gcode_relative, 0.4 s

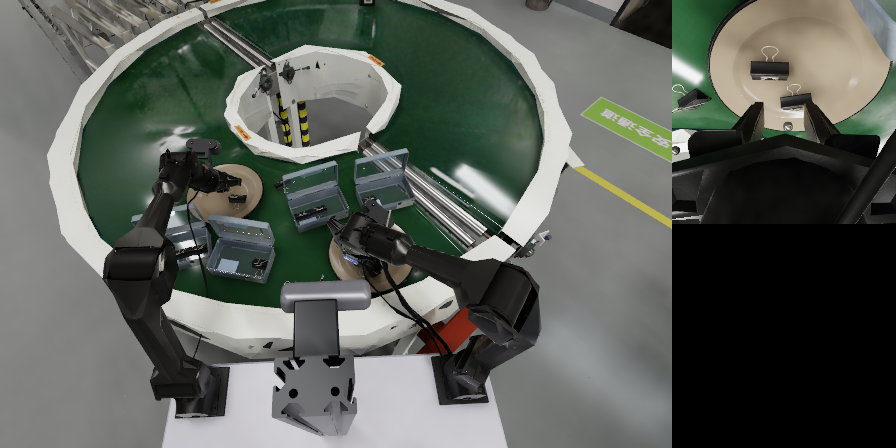R 275 -68 115, 35 0 -94, 72 64 26, 36. L 497 285 116, 46 -3 -89, 8 100 1, 34. Camera -128 -18 877, 54 -2 -84, -6 -100 -2

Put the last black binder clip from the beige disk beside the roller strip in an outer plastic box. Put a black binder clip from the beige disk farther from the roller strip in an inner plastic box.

T1 G91 G1 X-7.6 Y-7.8 Z-6.1 A0.5 B0.5 C-3.9 S36.3
T2 G91 G1 X-0.7 Y-3.1 Z-18.2 A-0.7 B-0.4 C-1.9 S34.3
